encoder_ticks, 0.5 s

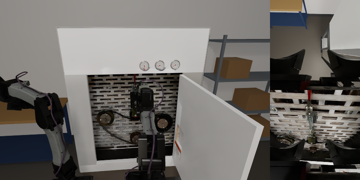R joints -6 41 41 -2 -7 -2, 308 -203 459, 100 2 -4, 2 -100 3, 87. L joints 61 94 106 -65 48 44, 277 462 464, 84 0 -54, 0 -100 0, 87. Camera -594 -70 871, 93 -10 -35, -11 -99 0
1977,2519,2517,2020,1967,2026,87,2738,3120,3257,1313,2589,2546,87

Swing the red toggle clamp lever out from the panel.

2066,2608,2408,2588,2076,2023,87,2738,3120,3257,1313,2589,2546,87
